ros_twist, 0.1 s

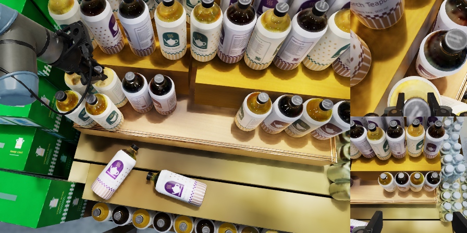R 380 -365 703, 48 1 -88, 0 -100 -2, 88. L 592 273 314, 19 -33 -93, -87 -50 0, 32. Camera 271 -47 953, 31 11 -95, 15 -99 -6

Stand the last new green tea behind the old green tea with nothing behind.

right_twist: {linear: {x: 0.000, y: 0.000, z: 0.000}, angular: {x: 0.00, y: 0.00, z: 0.00}}
right_gripper: {position: 0.088}
left_twist: {linear: {x: -0.001, y: 0.000, z: -0.014}, angular: {x: 0.00, y: 0.00, z: 0.00}}
left_gripper: {position: 0.000}
